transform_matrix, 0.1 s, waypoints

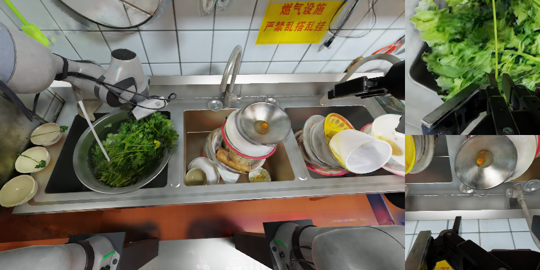R 353 -404 634, 51 2 -86, -1 100 1, 88. L 545 225 291, 2 8 -100, -59 80 5, 15. Camera 74 -3 937, 50 -6 -87, -6 -100 3
right matrix: -0.858 -0.010 0.514 0.353 -0.002 1.000 0.017 -0.404 -0.514 0.013 -0.858 0.634; gripper: 0.088
left matrix: -0.806 -0.592 0.018 0.545 -0.589 0.804 0.078 0.225 -0.060 0.053 -0.997 0.291; gripper: 0.015

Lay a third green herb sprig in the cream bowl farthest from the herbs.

left matrix: -0.808 -0.589 0.017 0.545 -0.586 0.806 0.085 0.222 -0.064 0.058 -0.996 0.291
